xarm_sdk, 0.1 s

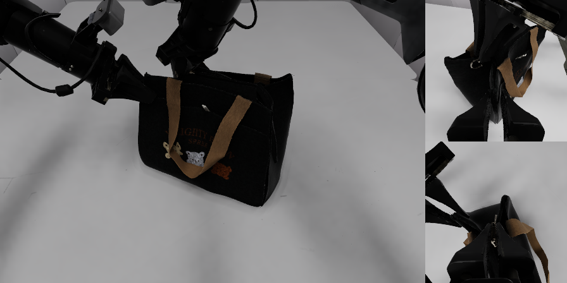R 450 36 194, 32 37 -87, 75 -66 0, 8. L 417 98 165, 12 -75 -65, -98 -18 3, 13. Camera 24 -12 443, 71 0 -71, 0 -100 0
right.set_servo_cartesian([449.9, 36.4, 193.9, -179.7, -29.2, 48.8])
right.set_gripper_position(66)
left.set_servo_cartesian([417.3, 97.7, 165.4, 177.8, -49.3, -78.0])
left.set_gripper_position(112)

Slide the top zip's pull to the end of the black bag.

right.set_servo_cartesian([449.3, 36.6, 194.4, -179.2, -32.5, 50.5])
right.set_gripper_position(0)
left.set_servo_cartesian([417.3, 97.6, 165.3, 177.9, -49.3, -78.2])
left.set_gripper_position(0)
